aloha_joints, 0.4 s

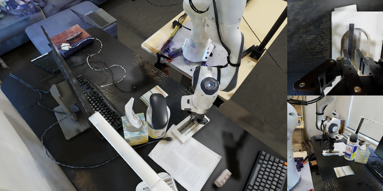R joints 27 23 5 -143 1 164 42, 370 247 32, -7 1 -100, 18 98 0, 18. Camera 860 320 951, -40 -35 -85, -66 75 0
[0.472, 0.403, 0.094, -2.494, 0.026, 2.855, 0.730, 0.21]

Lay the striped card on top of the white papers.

[0.449, 0.281, 0.105, -2.543, 0.042, 2.780, 0.705, 0.21]
